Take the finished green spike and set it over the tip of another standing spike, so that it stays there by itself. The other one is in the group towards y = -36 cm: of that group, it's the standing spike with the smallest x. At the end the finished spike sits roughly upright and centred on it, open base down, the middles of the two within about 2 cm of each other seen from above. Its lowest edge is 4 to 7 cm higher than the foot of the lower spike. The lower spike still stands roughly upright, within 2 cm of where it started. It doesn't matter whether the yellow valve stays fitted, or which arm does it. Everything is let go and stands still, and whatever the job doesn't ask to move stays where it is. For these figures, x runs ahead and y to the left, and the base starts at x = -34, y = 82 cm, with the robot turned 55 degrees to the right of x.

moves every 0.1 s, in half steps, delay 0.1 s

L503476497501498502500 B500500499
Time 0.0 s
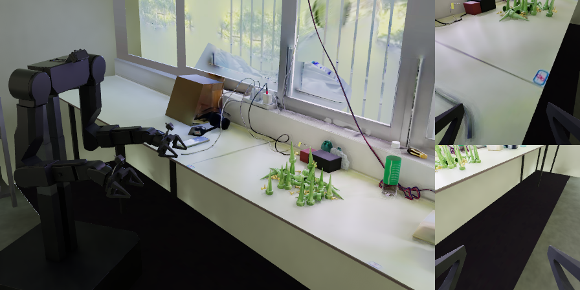C520 R424693662589534469467502406099e306692692 L459696769587537468465501406099e349692820

L507450495501494504500
L514406487500490500500
L521378476497490499500
L523368469495490498472
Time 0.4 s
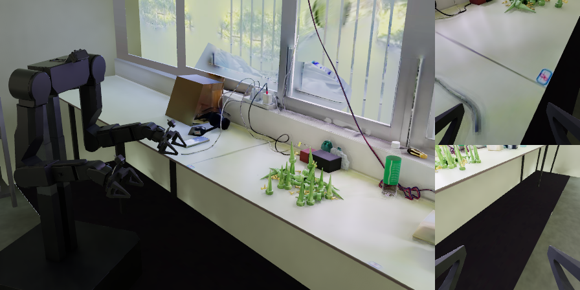C520 R424693662589534469467502406099e306692692 L459691770584547475470502404099e353692816

L522374473497488499472
L519396470496490501460
L520410472496490499474
L511446483497494497486e545492482
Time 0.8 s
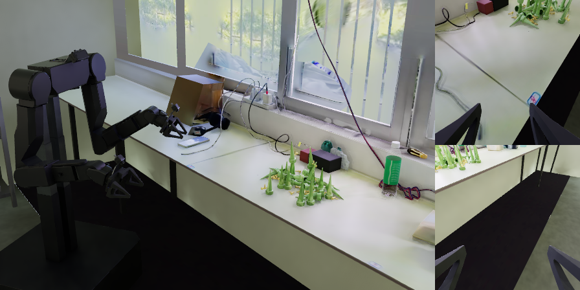C520 R424693662589534469467502406099e306692692 L463673766583552483479501402050e365693806

L504468488495500493500e523494505
L499486498
L502488506
L501490504
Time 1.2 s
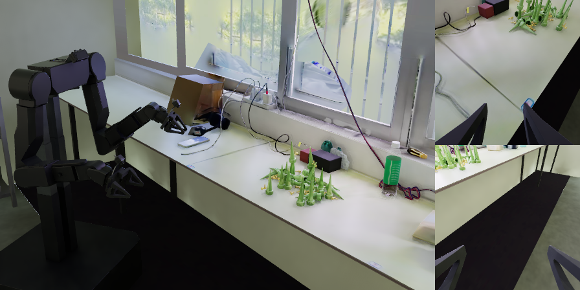C520 R424693662589534469467502406099e306692692 L463669763584552483481499402042e369692803

L501490504
L501490504
L501492502
L500496500
hold
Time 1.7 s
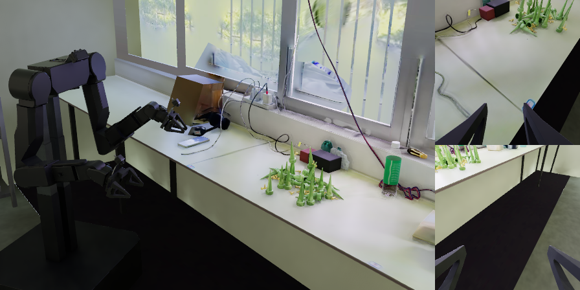C520 R424693662589534469467502406099e306692692 L463668764584551483481499402042e370692803

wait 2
B505499498
B509498496
B514497495
B518496494
B519495493
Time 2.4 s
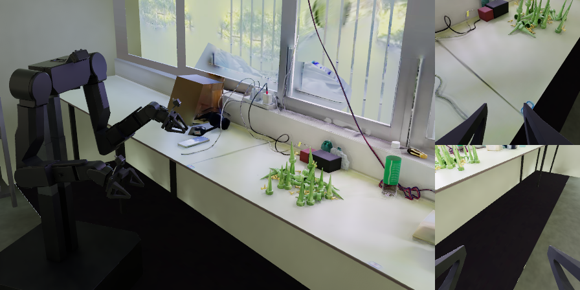C520 R425693660589534469466502406099e307692691 L465667762584551482480499402042e372692802

B520495493
B520495493
B520495493
B520495493
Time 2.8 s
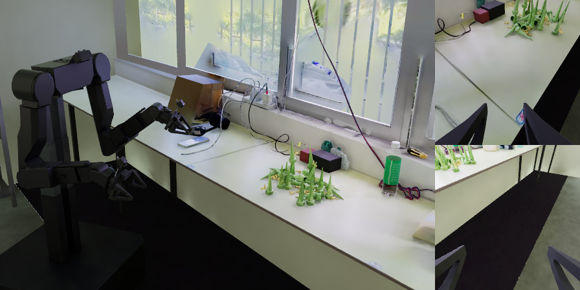C520 R428693656588534467465502406099e311692689 L469667757584551481479499402042e376692799

B520495494
B519495494
B519494494
B519494494
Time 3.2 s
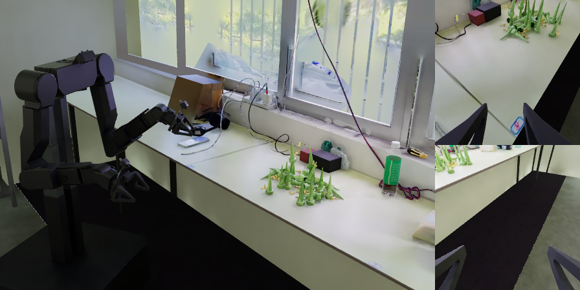C520 R431693652588534466464502407099e314692686 L474667753584551480477499403042e381692796

B519494493
B520495493
B520495493
B520495493
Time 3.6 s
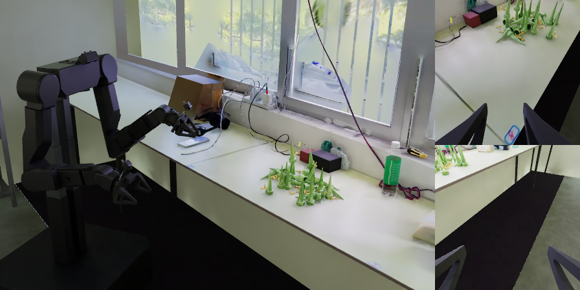C520 R433693648587534465462502407099e317692684 L478667748584551479476499403042e386692792

B520495493
B520495494
B520495494
B520495494
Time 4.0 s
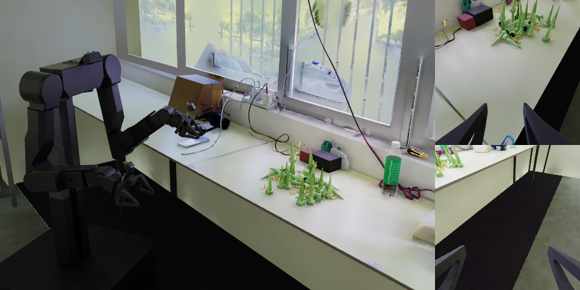C520 R436693644587534464461502408099e321692681 L482667743583551478475499403042e391692788

B520495493
B519495493
B519495493
B519494493
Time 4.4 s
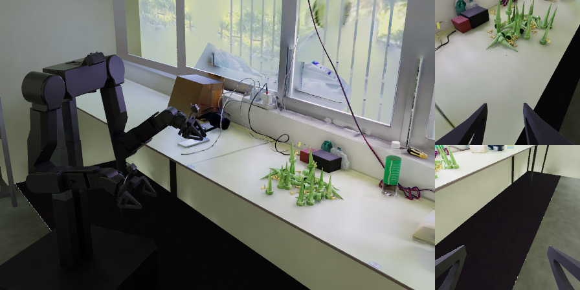C520 R439693640586534463460502408099e324692678 L486667738583551477473499404042e395692785

B520494494
B520494494
B520495493
B520495493
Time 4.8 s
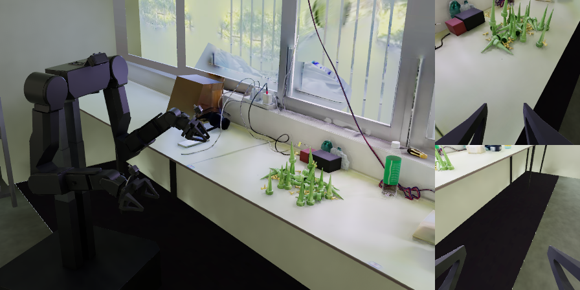C520 R441693635586534462459502409099e327692676 L490667733583551476472499404042e400692781

B520495493
B520495493
B520495494
B520495494
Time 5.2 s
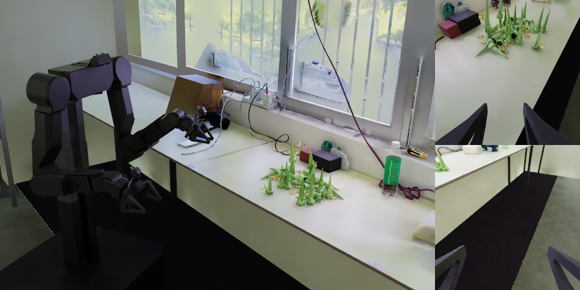C520 R444693631585534460457502410099e330692673 L494667728582551474471499404042e404692777

B519495494
B519495493
B519495493
B520495493
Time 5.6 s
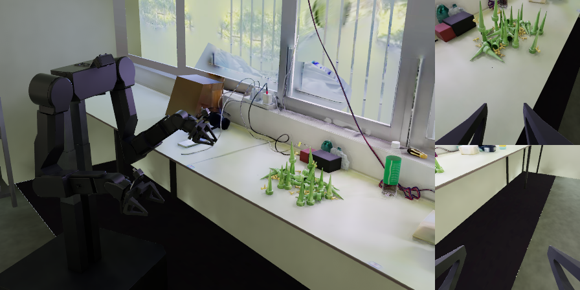C520 R446693627585534459456502410099e333692670 L497667723582551473470499405042e409692773

B520495493
B520495494
B520495494
B520495493
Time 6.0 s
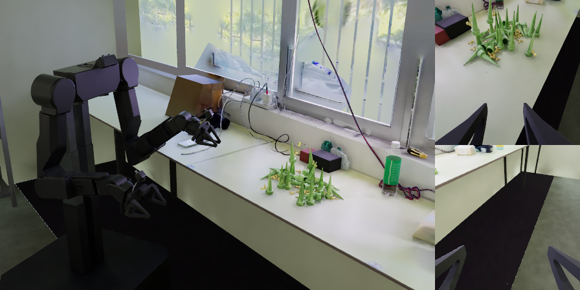C520 R449693622584534458455502411099e336692667 L501667718582551472468499405042e413692770

B520495493
B520494493
B520494493
B520494494
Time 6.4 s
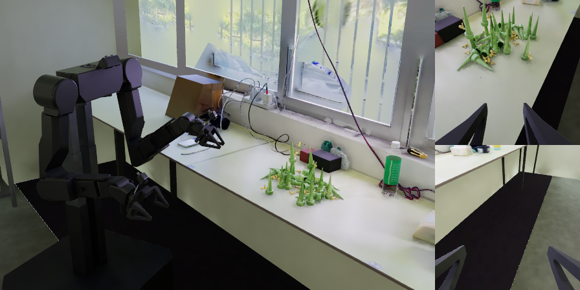C520 R451693618584534457454502411099e339692664 L505667713581551471467499406042e418692766

B520495494
B520495494
B519495493
B519495493
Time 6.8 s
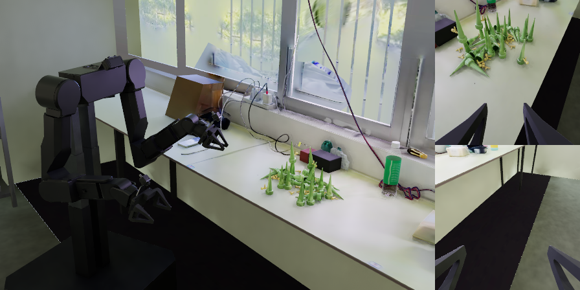C520 R454693613583534456453502412099e342692661 L508667708581551470466499406042e422692761

B519495493
B520495493
B520495494
B520495494
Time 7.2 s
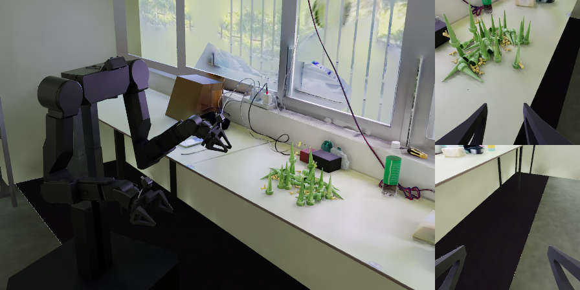C520 R456693609582534455451502413099e345692658 L512667703580551469464499407042e426692757

B520495494
B520495493
B520495493
B520495493
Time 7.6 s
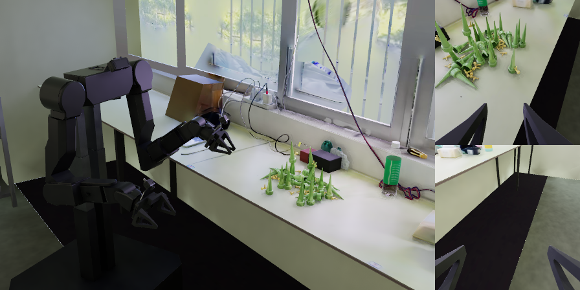C520 R458693604582534454450502413099e348692655 L515667697580551468463499407042e430692753

B520495494
B520495494
B520495493
B520495493
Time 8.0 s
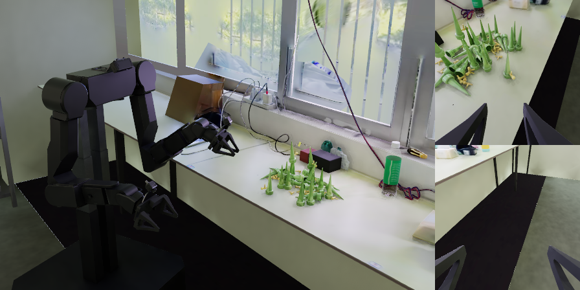C520 R460693600581534453449502414099e351692652 L519667692580551467462499408042e435692749

B520495493
B515496495
B510497497
B505498499
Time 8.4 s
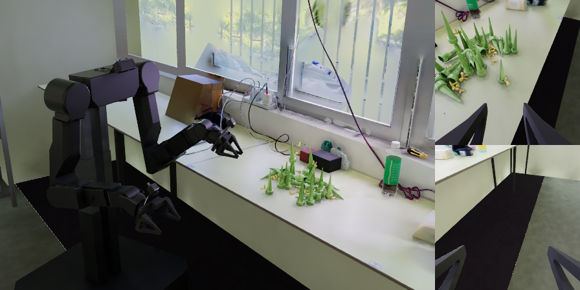C520 R462693596581534452448502415099e353692650 L522667687579551466461499408042e438692745

hold
hold
hold
L525512494505498509500
L547522488508494516500
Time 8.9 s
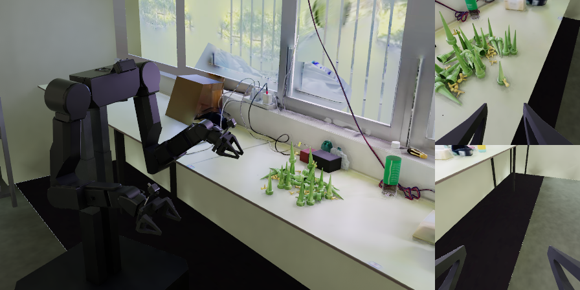C520 R462693595580534451448502415099e354692649 L522668686579552466461499408042e440691744

L566526481507492519500
L563528485507490519500
L550532486508492516500e551480481
L538528486507494515500e542482489
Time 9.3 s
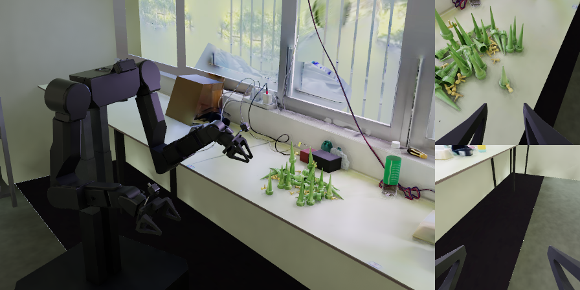C520 R463693595580534451448502415099e354692649 L533672684574561472466499406042e449689739

L526520489506498510500
L524512490502498508500
L521512492502498508500
L521512492502498508500
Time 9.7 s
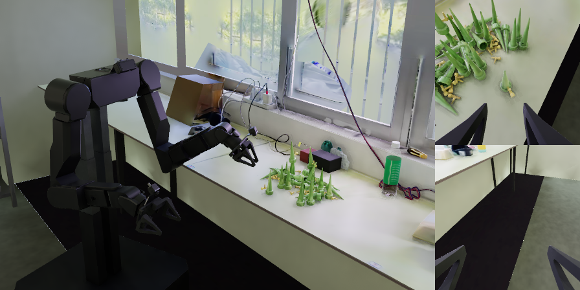C520 R463693595580534451448502415099e354692649 L537675682571567476468500405042e454686737

L517510494502498508500
L516510495501498506500
L519508496501498506500
L519510496501498506500e522488498
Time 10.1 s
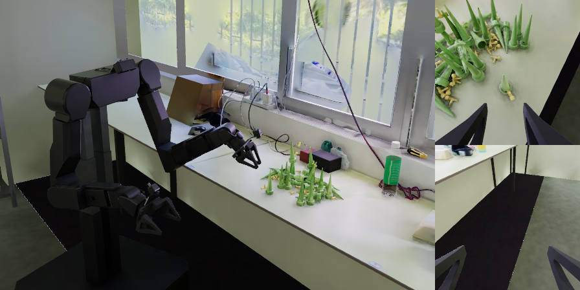C520 R463693595580534451448502415099e354692649 L540676681568570478469500405042e457685736

L514506496e520490502
L509504499
L502504496
L501502495
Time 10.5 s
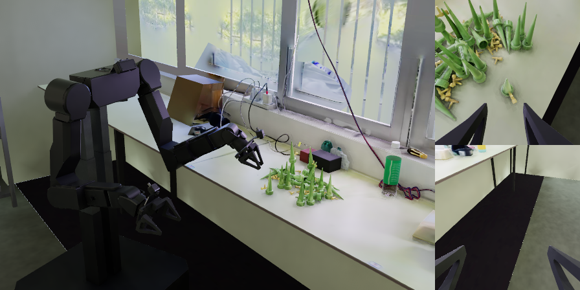C520 R463693595580534451448502415099e354692649 L542677682567571479470500405042e459684736

L501502495
L502502496
L502500496
hold
hold
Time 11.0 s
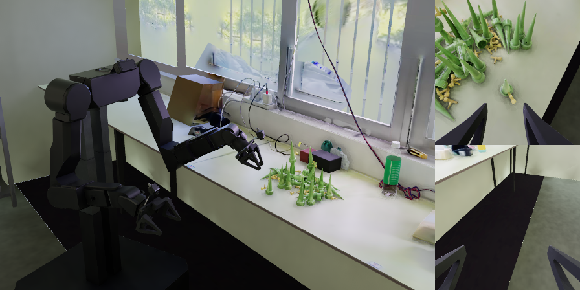C520 R463693595580534451448502415099e354692649 L542677681567571478470500405042e459684736

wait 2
L511520496
L524538493
L517536497
L516532500503498505493
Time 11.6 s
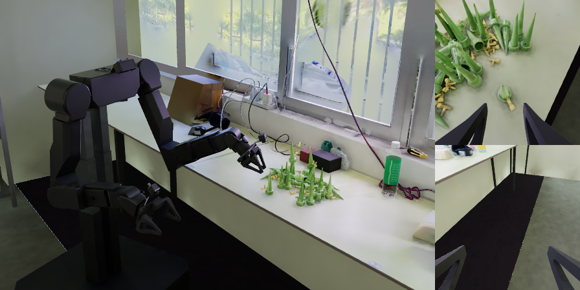C520 R463693595580534451448502415099e354692649 L544681680567571478469500405042e460684736

L520524498500498500493
L520526498
L513524502
L511518503
